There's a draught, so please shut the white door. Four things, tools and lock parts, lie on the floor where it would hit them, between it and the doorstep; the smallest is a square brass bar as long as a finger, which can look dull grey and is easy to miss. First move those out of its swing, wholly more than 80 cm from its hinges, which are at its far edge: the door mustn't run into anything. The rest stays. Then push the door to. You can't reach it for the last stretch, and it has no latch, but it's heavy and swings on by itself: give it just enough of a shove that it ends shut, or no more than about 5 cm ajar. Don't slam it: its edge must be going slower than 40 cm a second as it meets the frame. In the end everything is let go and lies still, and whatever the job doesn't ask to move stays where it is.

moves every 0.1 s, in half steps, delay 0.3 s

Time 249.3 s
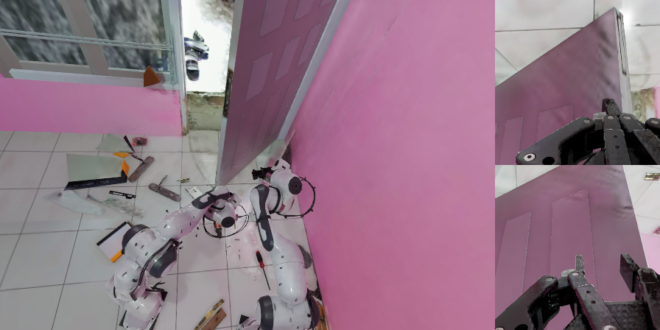C556 R553756407473573562408500460045e570729249 L517835413497561579400500497000e445736297

R498504502500500502519
R498498502502500502510
hold
hold
hold
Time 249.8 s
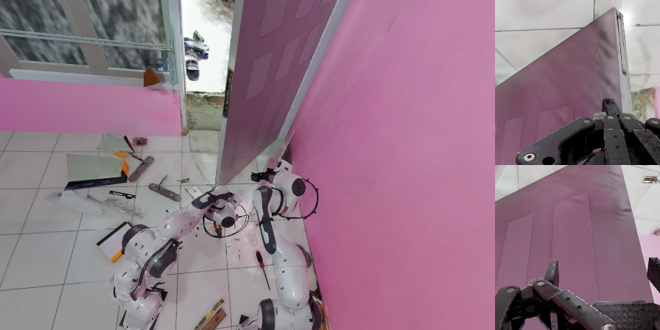C556 R555755404473574562408500460087e571728246 L517835413497561579400500497000e445736297

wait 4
L499500522502496502500
L499500543502494502500
L502502564504492501500
L504504566504490501500
L504500566506490501500
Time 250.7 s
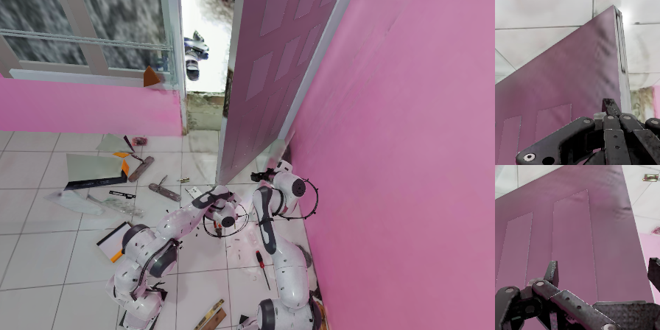C556 R555755405472573562408500460087e571728246 L517835415496561579400499495000e445736298

L508500562506490501500
L504502540502494500500
L499502533502496500500
L494500529502496502500
L496500525
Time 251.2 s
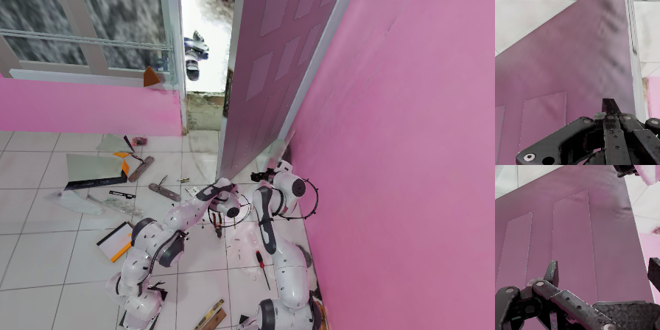C556 R555755405472573562408500460087e571728246 L517835431489557581401500487000e450743307

L497504519
L492500513
L485498519
L486502514
L493502509
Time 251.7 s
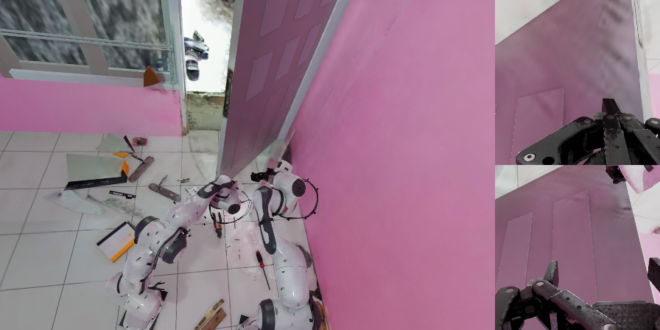C556 R555755405472573562408500460087e571728246 L516835436487556582401499485000e451745310

L495500509
L494500511
L493502509
L495504509
L493502509
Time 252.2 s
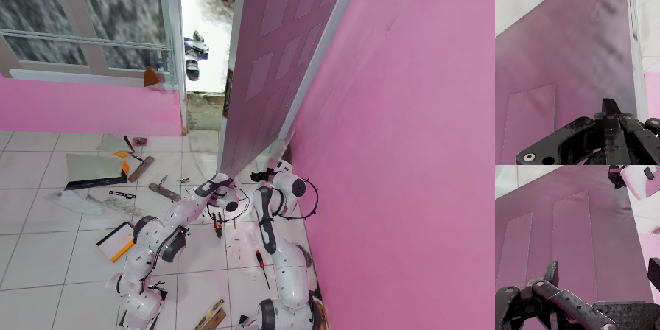C556 R555755405472573562408500460087e571728246 L512835439487556582401499485000e450745311

L493502509
L495500509
L499500504
L502502502
L502502502
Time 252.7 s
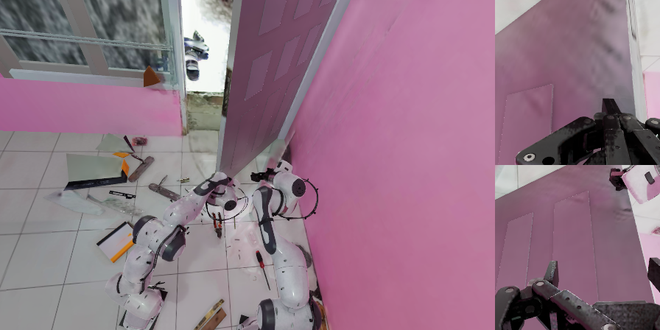C556 R555755405472573562408500460087e571728246 L511835440487556582401499485000e449746312

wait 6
L499502506e501504504
L499506520496500499500e499512516
L499510543494504499500e495524533
L493512570490506498500e489538548
L480512592490506498500e483550561
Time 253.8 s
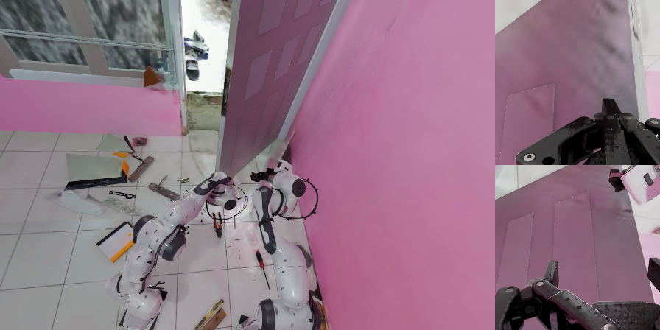C556 R555755405472573562408500460087e571728246 L511835442487556582401499485000e449747313

L469510610491508495500e475562571
L457506624493510493500e465572574
L440500633496510488500e455580576
L413490641500508488500e446588571
L381480644506506487500e435594565
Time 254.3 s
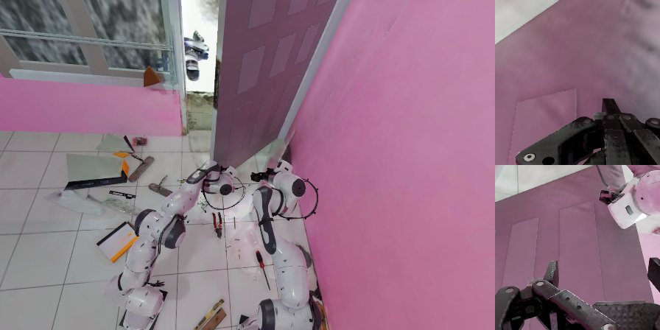C556 R555755405472573562408500460087e571728246 L507838461494562578400501491000e445758325

L348470643510504486500e428596558
L318464632514500488500e424598546
L299464612519496489500e426594534
L291464589521492493500e431590523
L294466567521490495500e439582514
